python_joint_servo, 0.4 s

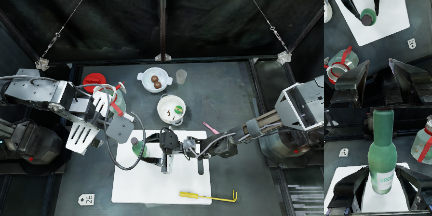R joints 9 20 31 25 -38 -16, -43 81 118, 8 96 -26, 100 -8 0, 47. L joints -9 -14 7 1 91 13, -34 174 273, -1 -10 -99, -93 37 -3, 37. Camera -223 11 811, 44 0 -90, -3 -100 -1
right.servo_j([0.161, 0.349, 0.541, 0.429, -0.666, -0.272])
right.gripper.move(0.047)
left.servo_j([-0.156, -0.247, 0.129, 0.017, 1.584, 0.220])
left.gripper.move(0.037)

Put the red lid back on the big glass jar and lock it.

right.servo_j([0.168, 0.231, 0.743, 0.468, -0.714, -0.264])
right.gripper.move(0.001)
left.servo_j([-0.113, -0.299, 0.170, 0.009, 1.553, 0.110])
left.gripper.move(0.036)
